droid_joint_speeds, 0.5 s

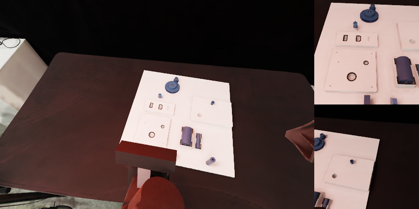R joints 2 70 74 -43 0 1, 331 -239 243, 78 2 -62, 2 -100 -2, 27. L joints -44 76 47 -9 -27 -22, 298 42 117, 81 -17 -55, -18 -98 4, 30. Camera 225 38 528, 53 0 -85, 1 -100 1

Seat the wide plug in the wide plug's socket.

[-0.05, 0.05, -0.09, -0.02, -0.02, 0.00, 0.64, -0.07, 0.14, -0.06, 0.16, -0.03, 0.00, 0.60]
